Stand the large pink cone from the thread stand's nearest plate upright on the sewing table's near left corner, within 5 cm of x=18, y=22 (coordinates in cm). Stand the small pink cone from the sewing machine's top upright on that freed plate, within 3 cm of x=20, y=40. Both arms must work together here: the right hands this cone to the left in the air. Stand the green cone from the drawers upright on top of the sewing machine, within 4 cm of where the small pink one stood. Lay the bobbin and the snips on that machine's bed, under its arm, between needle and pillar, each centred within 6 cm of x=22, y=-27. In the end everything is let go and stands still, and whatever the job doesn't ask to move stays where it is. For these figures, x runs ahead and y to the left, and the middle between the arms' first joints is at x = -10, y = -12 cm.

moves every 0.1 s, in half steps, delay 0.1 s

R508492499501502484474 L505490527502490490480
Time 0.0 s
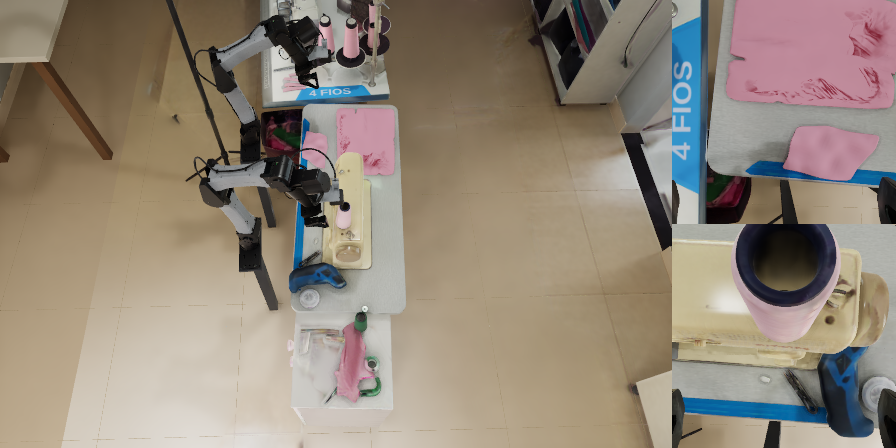C564 R491842429547588503505501400098 L482841566545589503508499400098

R516484499501504470474 L510480557503478480480
R518474499500506455486 L509476579504470474490
R522456500500508443500 L507470587505466470500
R520452501500508439500 L504466584507468469500
R518454501501508437500 L506464582508468467500
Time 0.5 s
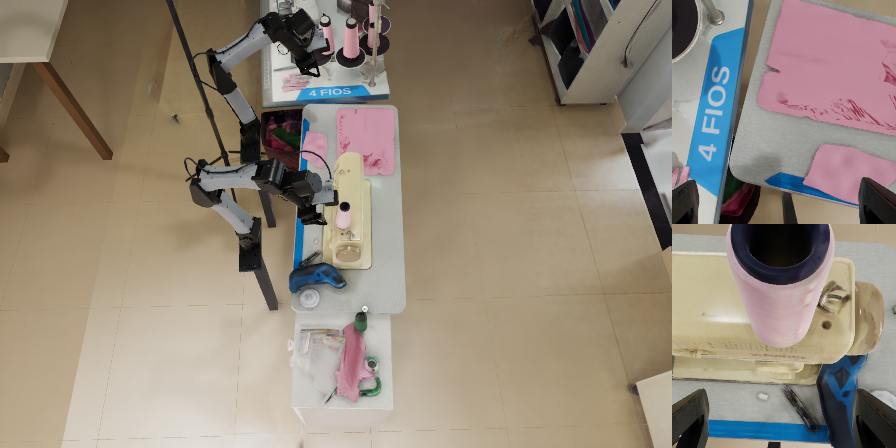C564 R490843429557582501502500400073 L482840577549586511521500402079

R516456501501508437500 L506464582510468467500
R516454501501508437500 L508462585512466468500
R516448501499510435500 L507460587511466469500
R514446498499510435500 L505460588513466470500
R511444496497510435500 L501462587515466472500
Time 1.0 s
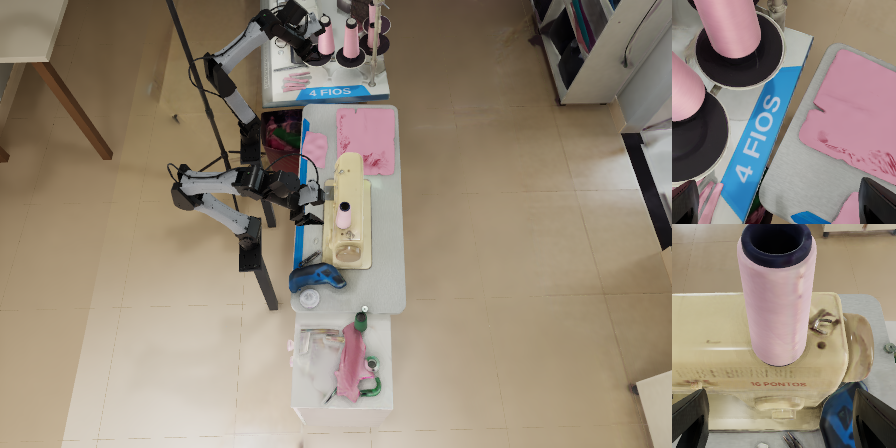C564 R488842430581559497496500400073 L482837595557577529545500411079

R509442495497510435500 L499466585517466474500
R504458503496508440500 L499466577516470476500
R499472508496504451500 L498466569516472478500
R499472506499502461500 L499472551513480484500
R506466499499504473500 L501476543511484486500
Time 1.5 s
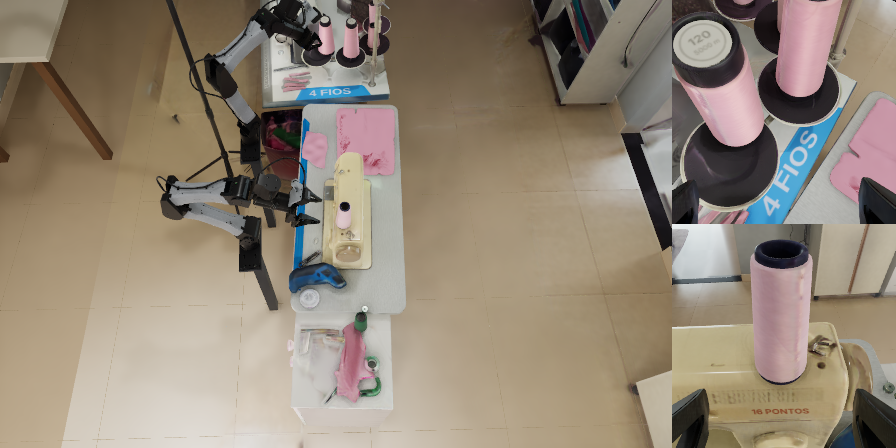C564 R486843431594534494493499400073 L481834608558569544561500421079

R509458497500504478500 L499478540510484488500
R508460499499502482500 L500484535508486489500
R506466499501502484500 L500486535508488491500
R504470501500502486500 L500488533508488491500
R502476500500500488500 L501490529505490493500
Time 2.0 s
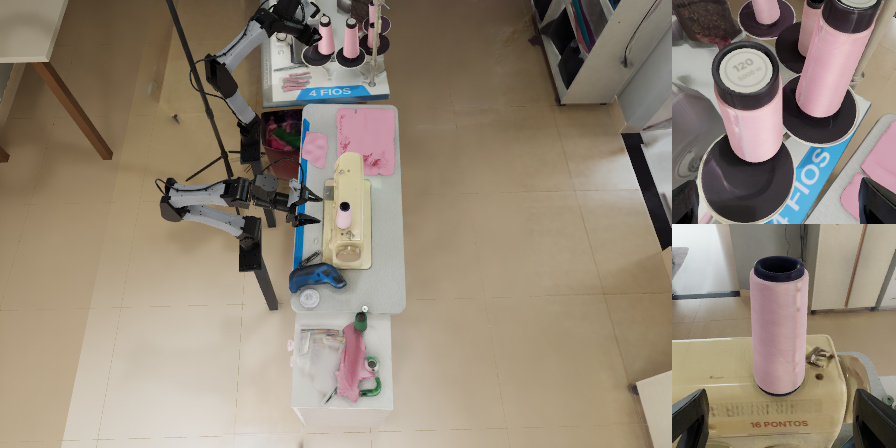C564 R487840430596528492492499400073 L480832613557565550566500425079

R500484500501500492500 L501492527505490493500
R500492498 L501490529505490493500
L501490531507490493500
L501490531507490493500
R500504502 L501492527505492493500
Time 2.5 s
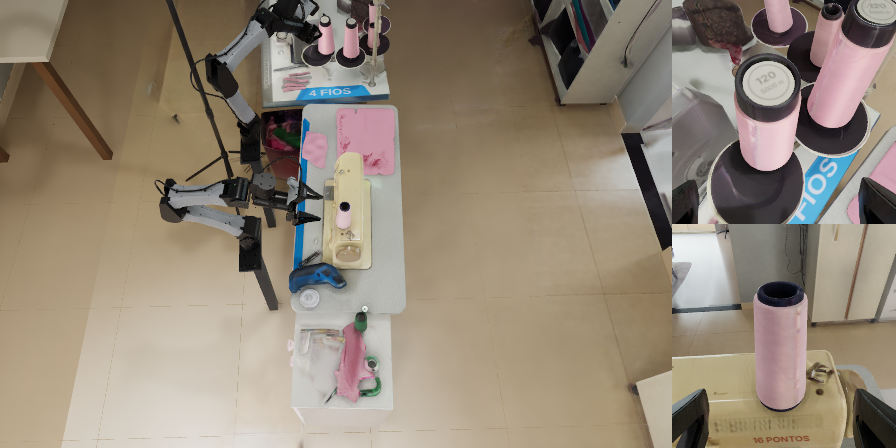C564 R487837431597523492492500400073 L480832616556563554569500428079

L501494527505492495500
L502494523505492495500
L503494519505494495500
L502494514505496495500
L502494513503496494500
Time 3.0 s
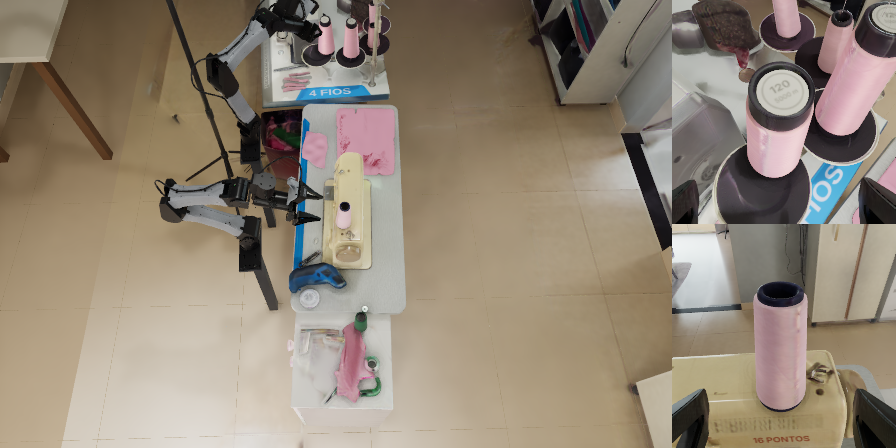C564 R487837431597523492492500400073 L480832618555562556571500429079

L502492513503496494500
L500490512503496494500
L500492510
L501494506
hold
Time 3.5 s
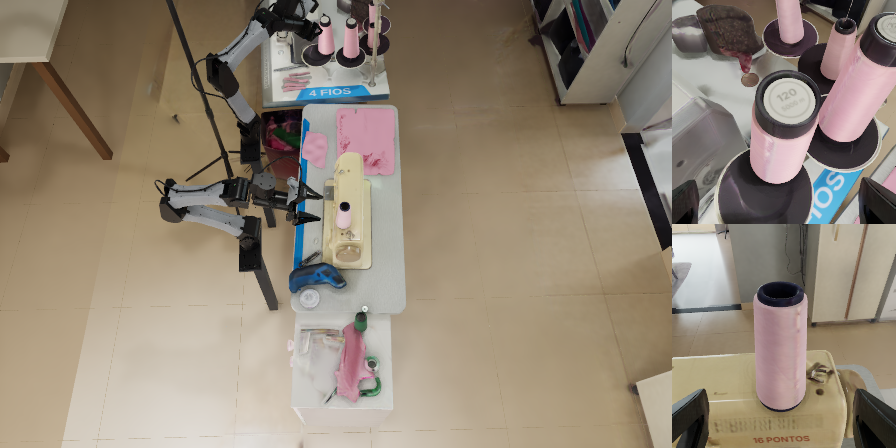C564 R487837431597523492492500400073 L480831620556560557572500430079

hold
hold
hold
hold
hold
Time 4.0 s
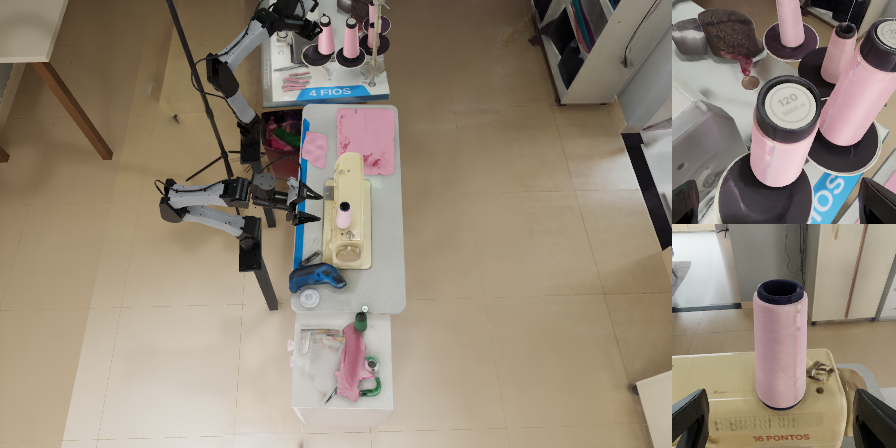C564 R487838431597524492492500400073 L480830620556559558572499431079

hold
R525502498499500494500 L518514515502500498500
R550502494498500487500 L533524532507500495500
R566516493498500487500 L542540538505500497500
R570518494498500489500 L544542536
R562512496498500487500 L541532532
R553502497498500486500 L536526527505502497500
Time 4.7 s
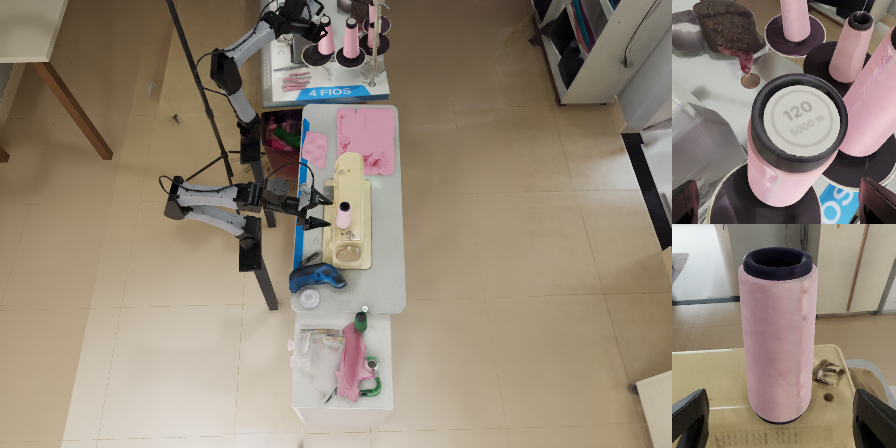C564 R496846430596527492492500400073 L485839626555560558573500431079

R535488496498500486500 L526510517505502497500
R531486497498500487500 L524508512
R529488497498500487500 L521510510
R523490498498500489500 L519508507
R521494498499500492500 L519512507500502500500
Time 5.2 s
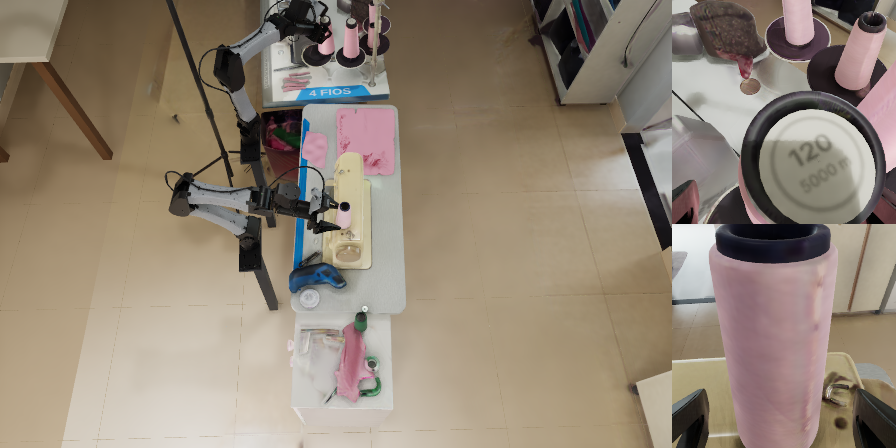C564 R503851429596527492492500400073 L489844629555559559573500432079

R520492499499500492500 L519510507
R518488499499500492500 L515504505
R516492499499500494500 L516500503
R516492499499500494500 L516498503
R516492499499500492500 L517500505
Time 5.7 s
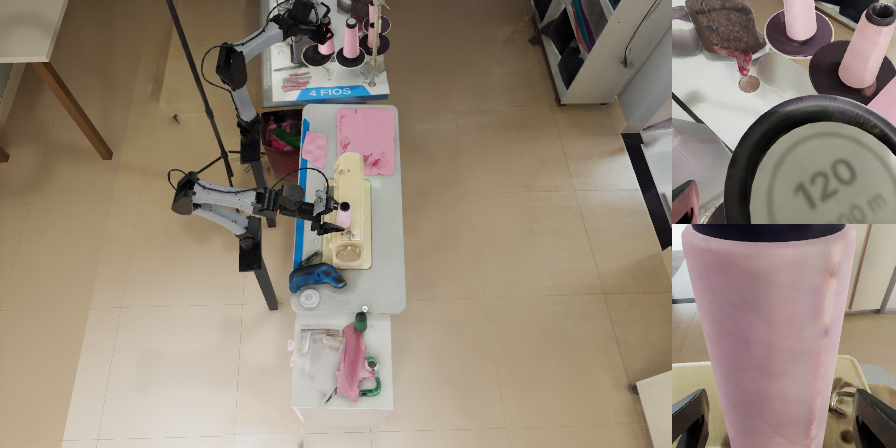C564 R506853429596527492492500400073 L490846631554560558573500432079

R517492497499500492500 L517502505
R516494499499500494500 L516504503
R516496499 L516504503
R512494500499500494460 L512502500500502500460
R508490499499500494460 L511502498500502500460
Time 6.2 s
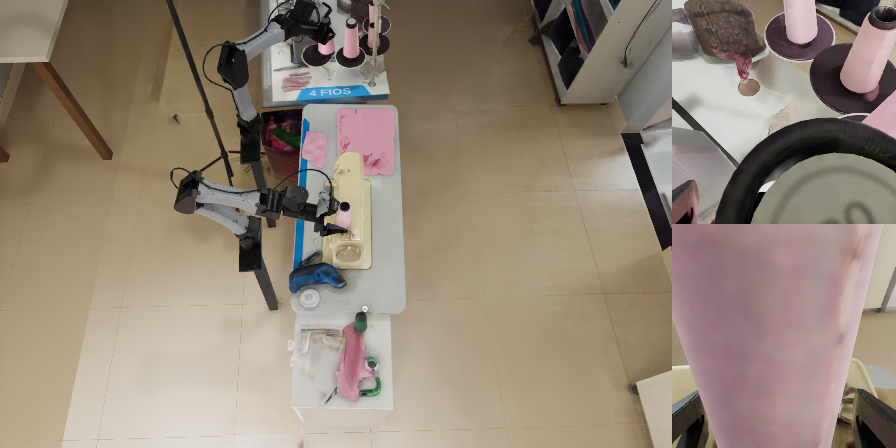C564 R508855429596528492492500400064 L492847633555560559573500432069

R506486499499500494460 L509502497500502500460
R504484499499500494460 L507500495500502500460
R506484499499500494460 L509500495500502500460
R506484499499500494460 L507500495500502500460
R504484499499500494490 L507500495
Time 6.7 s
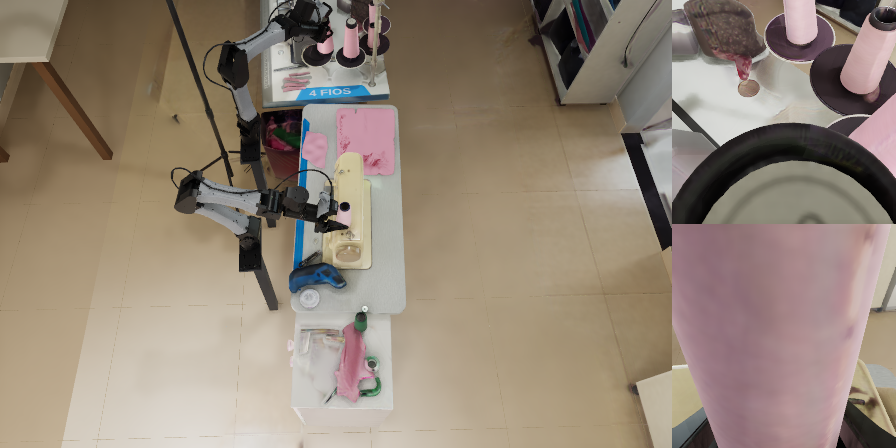C564 R508855429596528492492500400047 L492848633555560559573500432052

R504486499499500494490 L507500497
R502486500 L507500497
R502488500 L507500497
R500492500 L505500497
R500494500
